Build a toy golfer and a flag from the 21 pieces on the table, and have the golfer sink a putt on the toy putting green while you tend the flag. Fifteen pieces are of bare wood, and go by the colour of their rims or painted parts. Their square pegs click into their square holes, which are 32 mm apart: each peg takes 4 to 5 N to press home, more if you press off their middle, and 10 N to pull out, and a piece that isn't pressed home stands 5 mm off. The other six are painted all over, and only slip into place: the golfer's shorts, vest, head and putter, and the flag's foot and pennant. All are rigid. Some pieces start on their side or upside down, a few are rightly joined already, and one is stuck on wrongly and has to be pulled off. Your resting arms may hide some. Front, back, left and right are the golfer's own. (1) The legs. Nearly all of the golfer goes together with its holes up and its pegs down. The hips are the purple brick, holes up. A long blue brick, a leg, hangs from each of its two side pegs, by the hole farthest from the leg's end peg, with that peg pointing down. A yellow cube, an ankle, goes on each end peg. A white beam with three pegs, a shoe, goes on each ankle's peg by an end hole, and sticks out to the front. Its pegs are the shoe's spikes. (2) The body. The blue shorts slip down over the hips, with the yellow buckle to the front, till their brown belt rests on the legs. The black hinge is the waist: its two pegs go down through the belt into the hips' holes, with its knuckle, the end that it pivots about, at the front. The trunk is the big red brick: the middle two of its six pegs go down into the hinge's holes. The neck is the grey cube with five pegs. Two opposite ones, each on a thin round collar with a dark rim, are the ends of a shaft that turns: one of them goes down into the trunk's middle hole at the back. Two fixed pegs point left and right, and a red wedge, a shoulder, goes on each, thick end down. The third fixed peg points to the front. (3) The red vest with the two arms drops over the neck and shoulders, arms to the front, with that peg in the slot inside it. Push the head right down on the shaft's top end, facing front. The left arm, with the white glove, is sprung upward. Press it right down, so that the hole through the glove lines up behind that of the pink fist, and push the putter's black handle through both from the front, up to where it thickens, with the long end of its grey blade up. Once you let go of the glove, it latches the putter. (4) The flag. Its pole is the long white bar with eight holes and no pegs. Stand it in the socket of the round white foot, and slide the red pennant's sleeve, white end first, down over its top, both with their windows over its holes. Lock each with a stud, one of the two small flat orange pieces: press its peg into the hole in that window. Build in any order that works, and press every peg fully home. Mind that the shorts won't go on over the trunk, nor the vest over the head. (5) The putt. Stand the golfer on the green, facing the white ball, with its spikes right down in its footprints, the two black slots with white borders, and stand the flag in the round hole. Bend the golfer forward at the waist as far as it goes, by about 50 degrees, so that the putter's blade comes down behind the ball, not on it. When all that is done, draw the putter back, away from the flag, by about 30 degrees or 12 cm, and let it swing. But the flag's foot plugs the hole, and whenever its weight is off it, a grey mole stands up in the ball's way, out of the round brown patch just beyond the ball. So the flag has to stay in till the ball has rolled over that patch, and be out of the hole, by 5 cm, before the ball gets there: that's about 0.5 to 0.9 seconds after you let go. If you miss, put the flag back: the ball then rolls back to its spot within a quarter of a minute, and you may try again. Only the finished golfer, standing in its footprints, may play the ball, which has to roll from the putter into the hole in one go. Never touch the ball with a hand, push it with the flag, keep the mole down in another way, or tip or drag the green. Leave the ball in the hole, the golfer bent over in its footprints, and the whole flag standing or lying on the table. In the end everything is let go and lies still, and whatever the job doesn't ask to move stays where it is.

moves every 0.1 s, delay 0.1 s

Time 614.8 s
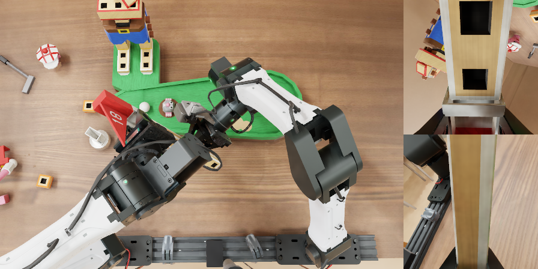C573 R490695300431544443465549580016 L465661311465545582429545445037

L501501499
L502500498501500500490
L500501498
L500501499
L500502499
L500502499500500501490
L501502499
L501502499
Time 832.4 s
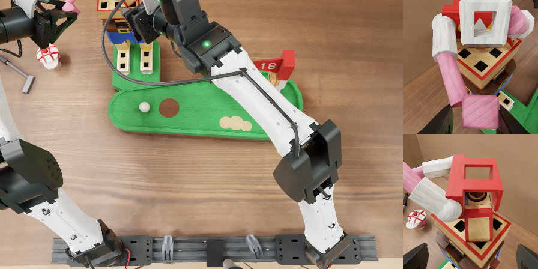C573 R464652371435538566572503569069 L431653367560551562572501430035

L500506495497499500490
L500506495497499500490
L500505495497499501490
L500505495497499501490
L500505495497499501490
L500505495497499501490
L500505495497499501490
L500505495
L500504496
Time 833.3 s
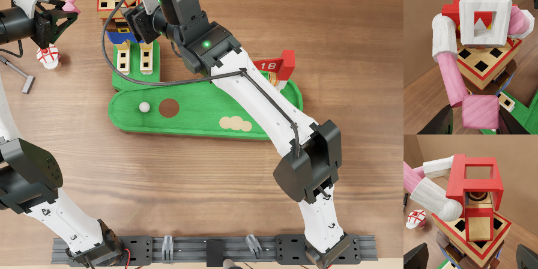C573 R464652371435538566572503569069 L431653367560550562572501430035

L500504497
L500504498
L500504498
L500504498
L500504498
L500504498
L500504499
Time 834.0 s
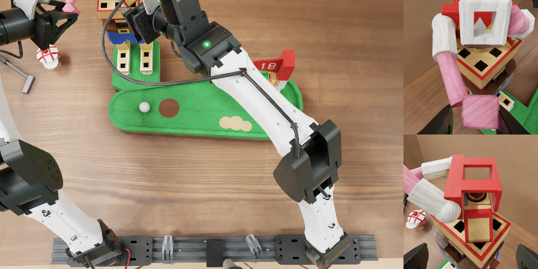C573 R464652371435538566572503569069 L431653367560551562572501430035

L499504499
L500504500
L500504500
L500504499
L500503500
L500503500
L500504500
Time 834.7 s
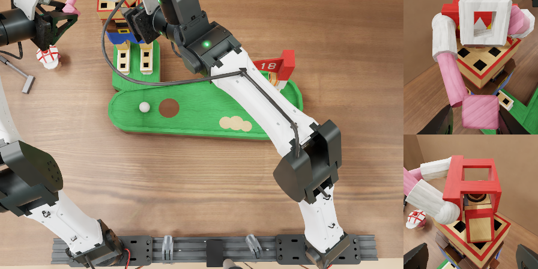C573 R464652371435538566572503569069 L431653366560551562572501430035

L500504500
L501504499500499499490
L502504498
L503504496500498498490
L503505496499498498490
L503504497498498497490
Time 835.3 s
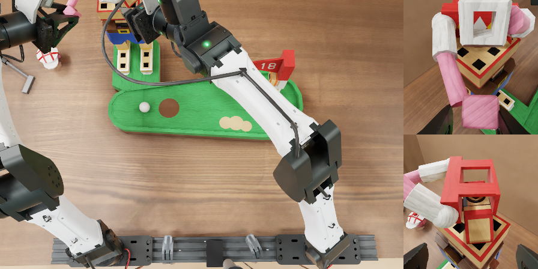C573 R464652371435538566572503569069 L431654365559550564572503431035

L502504499498499497490
L502504500498499498490
L502504500497499498490
L501504501497499498490
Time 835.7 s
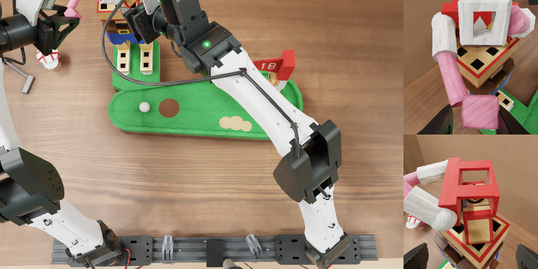C573 R464652371435538566572503569069 L431654365559549564572503431035

L500504502498498499490
L500504502498498499490
L500504502497498498490
L501504501497499498490
L500503502498499498490
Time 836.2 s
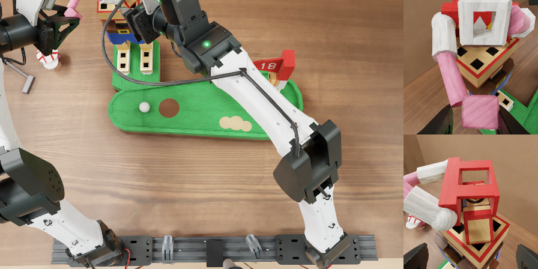C573 R464652371435538566572503569069 L431654365559549564573503431035

L500503502
L500503502
L500504502
L500504502498499499490
L500504501497498499490
L500504502498498499490
L500503502
L500504501498499498490
L500504501497499499490
L500503501
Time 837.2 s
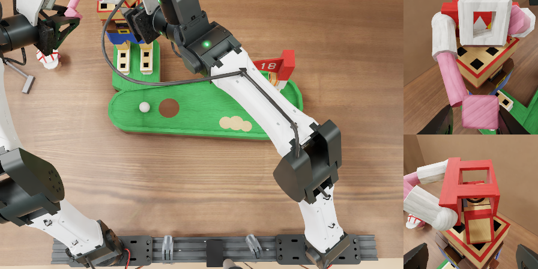C573 R464652371435538566572503569069 L431654365559549564573502432035

L500503502
L500502502
L500502502
L500502502
L500503502
L500502502
L500502502
L500502502
L500502502
L500502502
L500502502
L499502502
L499503502
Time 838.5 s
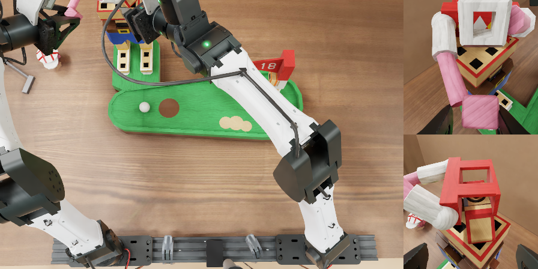C573 R464652371435538566572503569069 L432654365558550564573502432035

L499503502
L499503502
L497504502499499500490
L496504503499498501490
L494505504499497502490
L492506505498496502490
L491507504498496502490
L491507504498496502490
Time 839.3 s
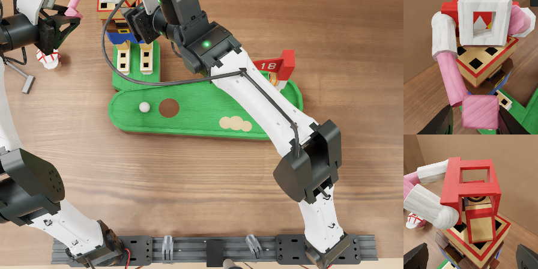C573 R464652371435538566572503569069 L432654365558550564574501433035

L491508504498496502490
L491508504498496502490
L494507503498497501490
L497506502499499500490
L497506502
L497506502
L496506502
L497506502
L497506502
L497506502
L497506502
L497506502
L497506502
L497506501
L497506501
L497505501
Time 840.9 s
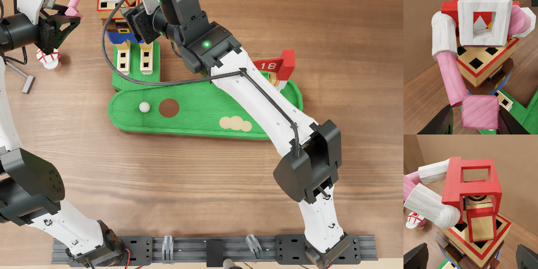C573 R464652371435538566572503569069 L432654365558550564574501433035

L497505500
L497505500
L497505500
L497505500
L497505500
L498505500
L498505500
L499504500
L499504500
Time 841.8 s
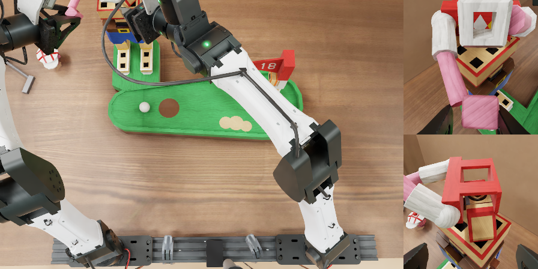C573 R464652371435538566572503569069 L432654365558550564574501433035

L499503500
L499503500
L499503500
L499503500
L499503500
L499506500
L499508500
L500508499
L500509499
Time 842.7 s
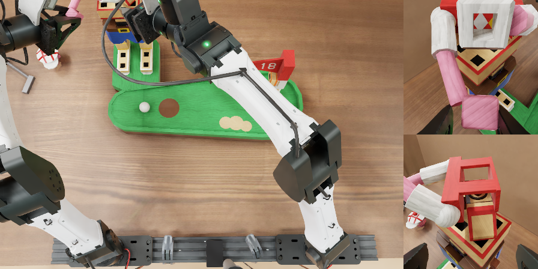C573 R464652371435538566572503569069 L431656366558550564574501433034

L500509499
L501506499
L501506499
L500505499
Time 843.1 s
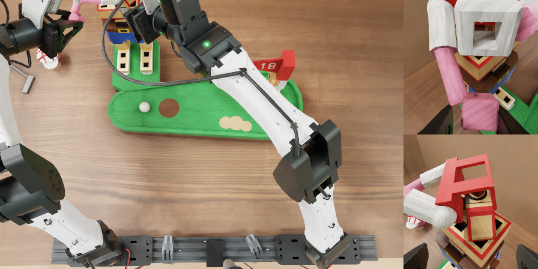C573 R464652371435538566572503569069 L431660366558551564574500433034

L500503498
L500503499501501500490
L501504499
L501503499
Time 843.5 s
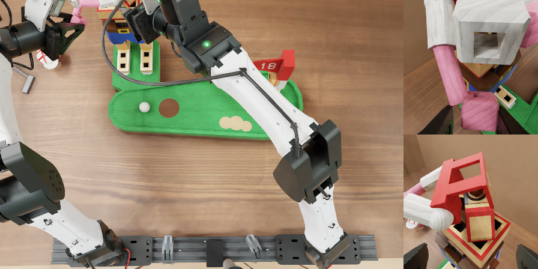C573 R464652371435538566572503569069 L431662366558551564574500433034

L501501498
L501498498
L503490499504502500490
L503488499505502500485
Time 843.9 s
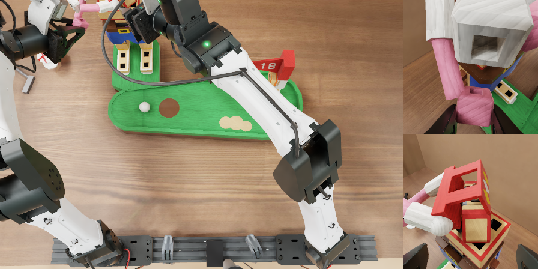C573 R464652371435538566572503569069 L431666366557554562575497434026

L504485499505503500488
L504485499505503500488
L504484499506503500488
L503484499506503500490
L504484499506503500490
L504484499506503500490
L504484499506503500490
L504484499506502500490
L503484499506502500490
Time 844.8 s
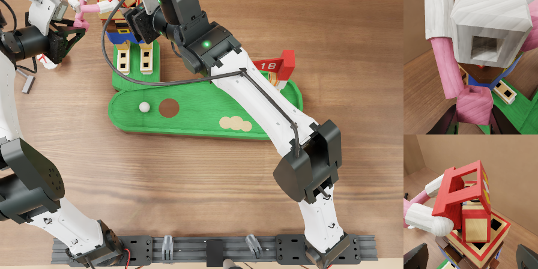C573 R464652371435538566572503569069 L431666366557553562575497434026

L503485498505502501490
L503484498505502501490
L503484498505502501490
L503484498505502501490
L503484498505502501490
L503484498505502501490
L503485499505502501490
L503485499505502501490
L502485498505502501490
L502485498505502501490
L502485499505502501490
L503485499505502501490
L501485500502501501490
L498485500500500502490
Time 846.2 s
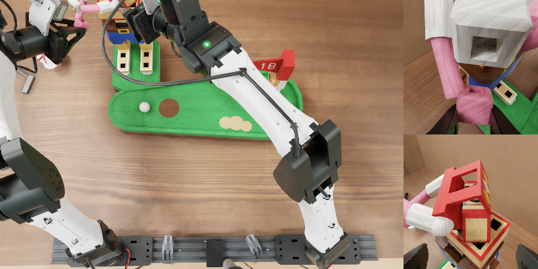C573 R464652371435538566572503569069 L431667366557553562575497434026

L497481501500499504490
L497480502500499506490
L498479502499499507490
L497478503499499508490
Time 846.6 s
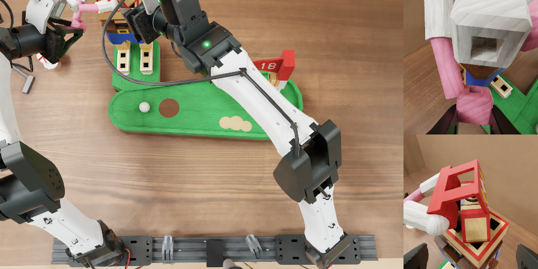C573 R464652371435538566572503569069 L430664363554559560577495436026

L498479505499500508490
L497480506500500508490
L497481506500501508490
L497481506500501507490
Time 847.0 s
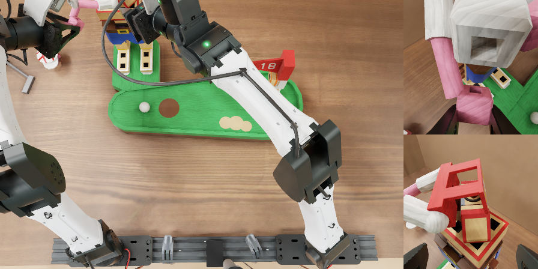C573 R464652371435538566572503569069 L430660362548569555578496437026

L497481506499501508490
L498481506498501509490
L499487506500500506490
L499495507502500503490
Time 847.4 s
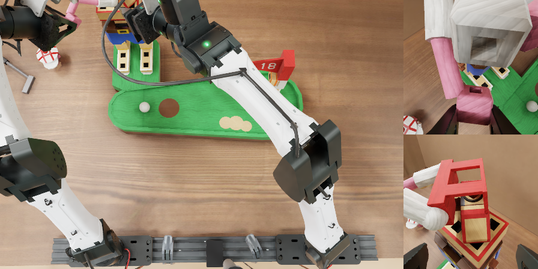C573 R464652371435538566572503569069 L430656362542576550578498437026

L499500505501500500490
L499500505
L500500505
L500500505
L499500505
L499500505
L499500505
L500500505
L500500505
L500499505
L500499505
L499499504
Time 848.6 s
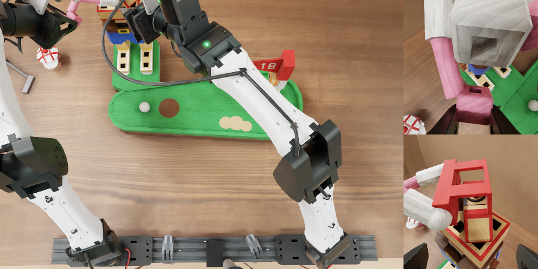C573 R464652371435538566572503569069 L430657362542576550578498437026

L499499504
L500499503
L500499503
L500499503
L500499503
L500499503
L500499503
L501499503
L501499504
L500499503
L500499503
L500499503
L500499503
L500499503
L500499503
L500500507500499500490
L500500510499498501490
L499500507
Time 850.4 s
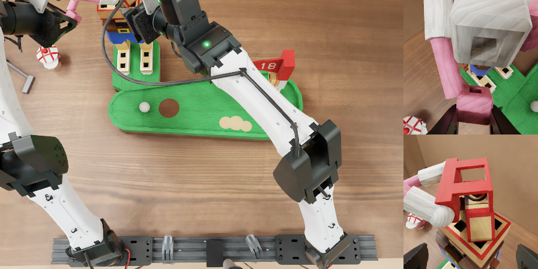C573 R464652371435538566572503569069 L429657364542576550578499437026

L500500503498497501490
L501499500498497502490
L501499500497497503490
L501500500497498503490
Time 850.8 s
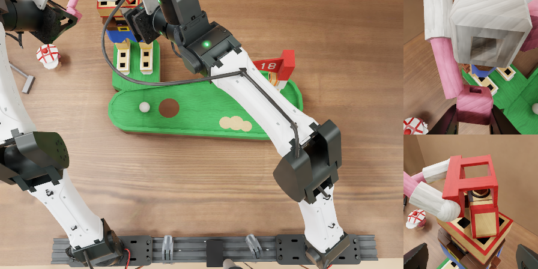C573 R464652371435538566572503569069 L430656365540577550579499438026

L500501501497498503490
L500503501497498503490
L500502498497499502490
L501501494497500502490
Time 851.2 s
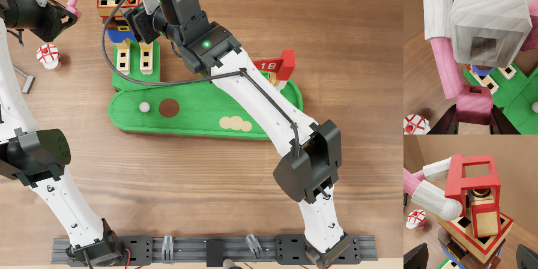C573 R464652371435538566572503569069 L430655365538578549579500439026

L501501494
L501502496
L501502497
L501502496
L501502496
L501502496
L501502496
L501502496
L501502496
L501502496
L501502496
L501502496
L501502496
L501502496
L501502497
L501501497
L500501497
L500501497
L500501498
L500501497
L501501497
L500501497
L500501497
L500501497
L500501497
L500501497
L501497495500499501490
L501494492
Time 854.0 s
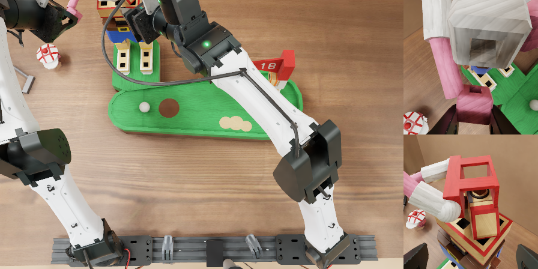C573 R464652371435538566572503569069 L430656364538579548579498439025

L502493491501497500490
L502493491502496500490
L503493489501495500490
L503493489501495500490
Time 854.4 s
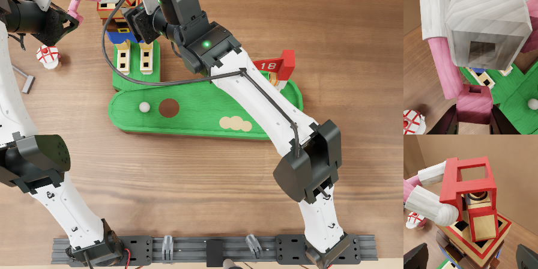C573 R464652371435538566572503569069 L431656362538579549580499440025

L502494495501496499490
L500495499500497499490
L500496501
L500495501
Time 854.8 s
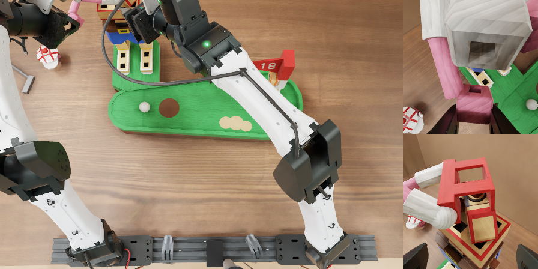C573 R464652371435538566572503569069 L431656361537579549581499442025

L500496501
L500496501
L500496501
L500496501
L500496501
L500496501
L499496501
L499496501
L499496501
L499496501
L499496501
L500496501
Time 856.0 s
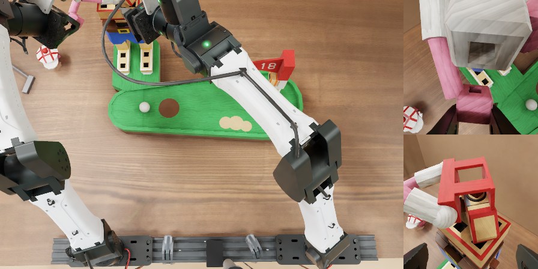C573 R464652371435538566572503569069 L431656361536579549582499442025

L500496501
L500496501
L500496501
L500496501
L500496501
L500496502
L500496501
L500496502
L499497502
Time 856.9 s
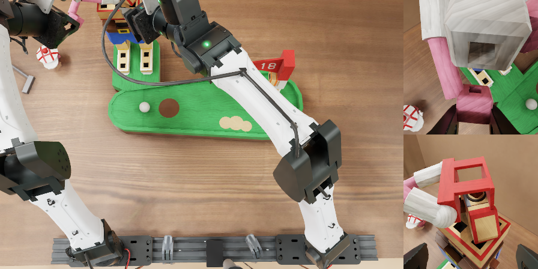C573 R464652371435538566572503569069 L431656361536580549582499443025

L499497502
L500497502
L500497502
L500496500500498499490
L501494499
L504494498500495500490
L506495497501493500490
L508495495502491499490
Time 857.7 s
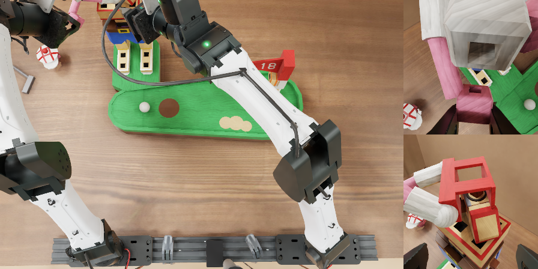C573 R464652371435538566572503569069 L432656362535580550583498445025

L509494490501491499490
L507494490500493499490
L507495492500494499490
L507496494501494499490
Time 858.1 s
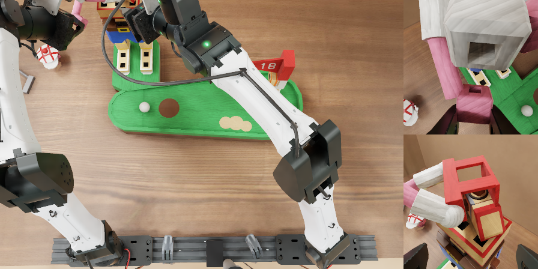C573 R464652371435538566572503569069 L434656360530580552588498452025

L508495493501493499490
L509495492501493500490
L507495493501496500490
L504495494
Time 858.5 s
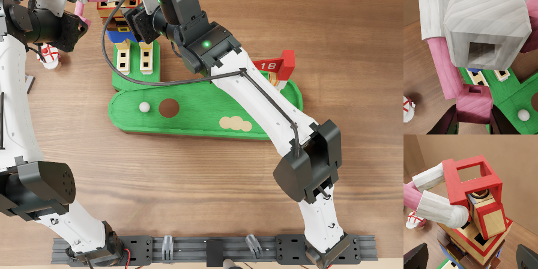C573 R464652371435538566572503569069 L435656359526580554591499458025

L502496496
L503496496
L503496496
L503496496
L503496496
L503496496
L502496497
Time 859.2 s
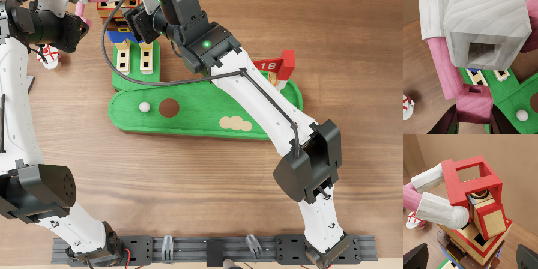C573 R464652371435538566572503569070 L436656359526580554591499458025

L502496498
L501496499
L501496499
L501496500
L501496500
L501496500
L501496500
L501496500
L501496500
L501496500
L501496500
L501497500
L501497500
L501497500
L501497500
L501497500
L501497500
L501497500
L501488500502501501490
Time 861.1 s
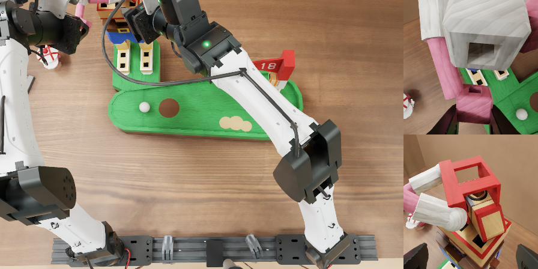C573 R464652371435538566572503569070 L436656358526580554591499458025

L501479500503500501490
L500477501503500501490
L499481504
L499498505499500501490
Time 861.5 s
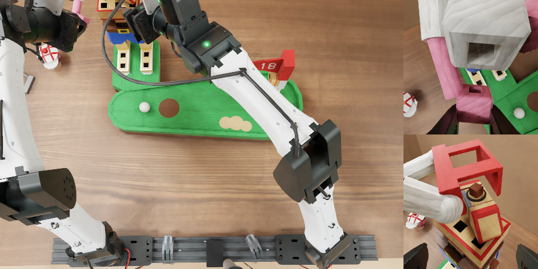C573 R464652371435538566572503569070 L436650357525579556591501458025

L499511506497500500490
L504513504496495500490
L508512502497491499490
L510510500497489499490
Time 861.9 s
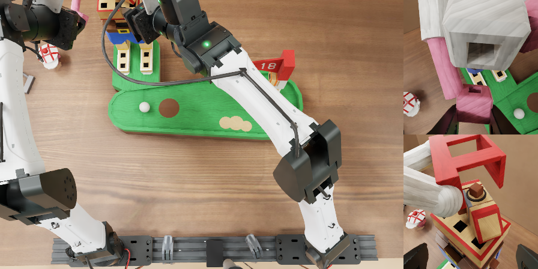C573 R464652371435538566572503569070 L438651358523579556592501460025

L508503496498488499490
L505497496500489499490
L503498497500490499490
L500501499499493500490
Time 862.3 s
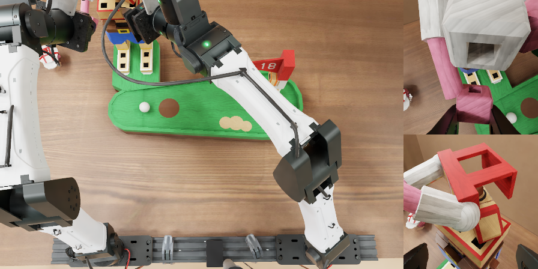C573 R464652371435538566572503569070 L441651356519580558595500468025

L498503500499495500490
L497506501499497500490
L498508501
L498509501
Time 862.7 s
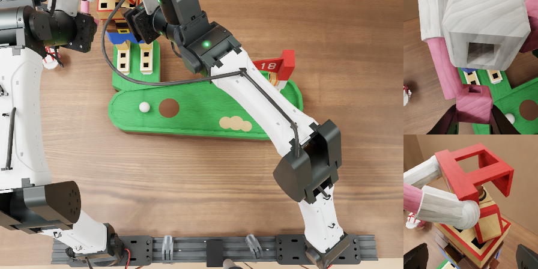C573 R464652371435538566572503569070 L441652356517580557596500471025

L498506500
L498503500
hold
hold
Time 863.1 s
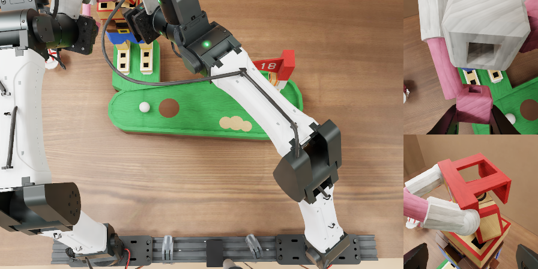C573 R464652371435538566572503569070 L441654356517581557596500471025

hold
hold
hold
hold
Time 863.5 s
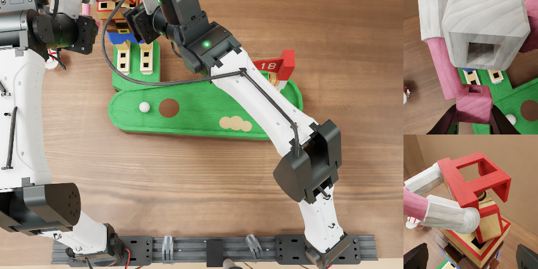C573 R464652371435538566572503569070 L441654356517580557596500472025

hold
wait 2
L499500499501501501490
L497500499501503502490
L497500499501504503490
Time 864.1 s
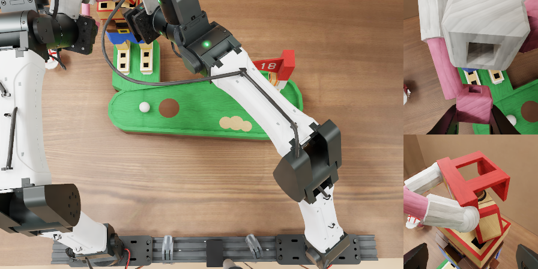C573 R464652371435538566572503569070 L441654356517580558596500472025

L497500499501506504490
L497500499500505503490
L497500499500504502490
L498500500500503502490
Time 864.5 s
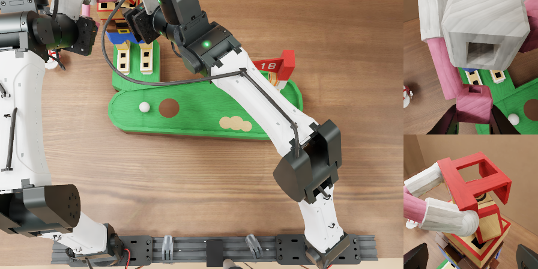C573 R464652371435538566572503569070 L441654356517580558595503469025

L498500500
L498500500
L498499500
L498500500
